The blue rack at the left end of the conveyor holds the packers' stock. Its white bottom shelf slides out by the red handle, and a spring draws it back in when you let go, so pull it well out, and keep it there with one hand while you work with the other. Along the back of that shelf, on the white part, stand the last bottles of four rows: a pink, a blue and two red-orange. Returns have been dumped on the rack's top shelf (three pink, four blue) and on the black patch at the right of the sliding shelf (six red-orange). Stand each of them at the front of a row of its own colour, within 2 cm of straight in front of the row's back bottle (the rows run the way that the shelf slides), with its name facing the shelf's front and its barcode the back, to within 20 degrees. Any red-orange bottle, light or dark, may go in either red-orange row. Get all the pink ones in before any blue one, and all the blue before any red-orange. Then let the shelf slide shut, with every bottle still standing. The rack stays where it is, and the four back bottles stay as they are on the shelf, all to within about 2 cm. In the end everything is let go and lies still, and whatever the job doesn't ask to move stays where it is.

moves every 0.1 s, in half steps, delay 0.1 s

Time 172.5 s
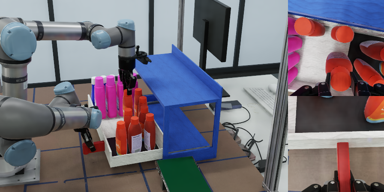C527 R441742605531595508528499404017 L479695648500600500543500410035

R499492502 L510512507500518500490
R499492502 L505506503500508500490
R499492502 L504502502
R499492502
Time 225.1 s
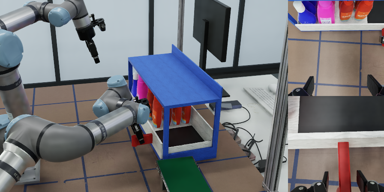C527 R493740621531595510528501404049 L443666671526596508528500404087

R500508496
R499508497
R498506499
hold
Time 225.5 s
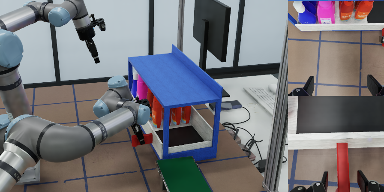C527 R494741621531595509528500404050 L443666671526596508528500404087

hold
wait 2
R495478497500500500510
R489458495500500500510
R480420477500500500510
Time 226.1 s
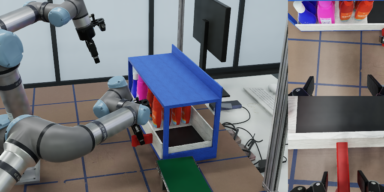C527 R494741620531595509528500404050 L443666671526596508528500404087

R473384460500500500510
R469370437500500500505
R466366420
R471386420
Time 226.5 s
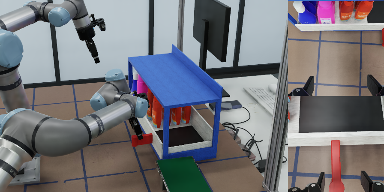C527 R491730616531595509528500404060 L443666671526596508528500404087

R478406424
R488436445
R493458465
R496474480
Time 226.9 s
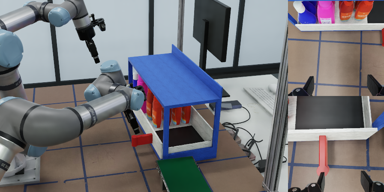C527 R488719608531595509528500404060 L443666671526596508528500404087

R500484491
R500490496
R502492496
R501494498
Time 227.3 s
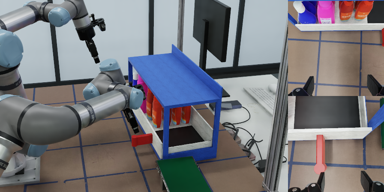C527 R487717606531595509528500404060 L443666671526596508528500404087

R503496499
R502498501
hold
hold
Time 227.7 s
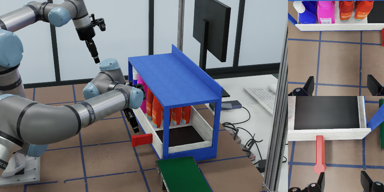C527 R488716606531595509528500404060 L443666671526596508528500404087

hold
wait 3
R498504499
R498504499
hold
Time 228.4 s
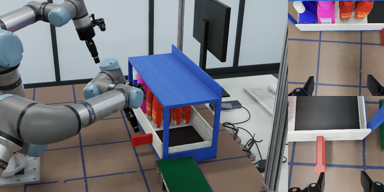C527 R488716606531595509528500404060 L443666671526596508528500404087

hold
hold
hold
hold
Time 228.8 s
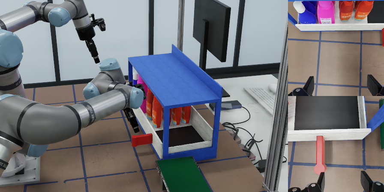C527 R488716606531595509528500404060 L443666671526596508528500404087

done
